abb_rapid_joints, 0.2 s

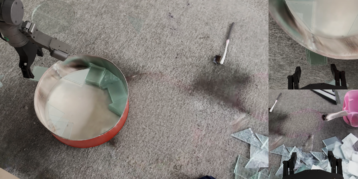R joints -5 16 23 -115 -8 55 47, 476 -321 147, 79 23 -56, 27 -96 -2, 72. L joints -113 69 141 -83 -23 20 -61, 388 481 68, 1 2 -100, -97 -26 -1, 72. Camera 135 10 826, 38 20 -90, 46 -89 0
T_ROB_R: MoveAbsJ [-5.1,16.0,23.0,-114.9,-8.5,54.7,47.0], vmax, fine, tool0;
T_ROB_R: g_MoveTo 72.4;
T_ROB_L: MoveAbsJ [-113.0,68.5,140.7,-83.1,-23.2,20.1,-60.6], vmax, fine, tool0;
T_ROB_L: g_MoveTo 71.7;

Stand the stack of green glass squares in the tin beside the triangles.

T_ROB_L: MoveAbsJ [-106.7,68.9,135.3,-81.9,-22.2,20.2,-60.1], vmax, fine, tool0;
T_ROB_L: g_MoveTo 71.9;
